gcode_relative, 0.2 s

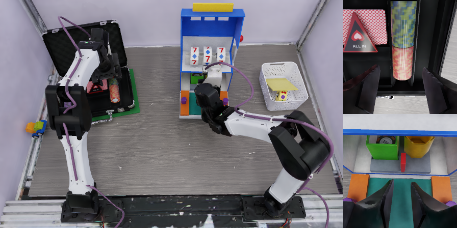R 404 -103 135, 94 -5 -35, -5 -100 0, 25. L 491 278 93, 38 7 -92, 20 -98 1, 62. Camera -168 15 970, 49 1 -87, -1 -100 -2

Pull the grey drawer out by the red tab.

T1 G91 G1 X0.0 Y0.0 Z0.0 A0.0 B0.0 C0.0 S23.6
T2 G91 G1 X0.1 Y0.2 Z0.4 A0.1 B-0.1 C-0.1 S61.7
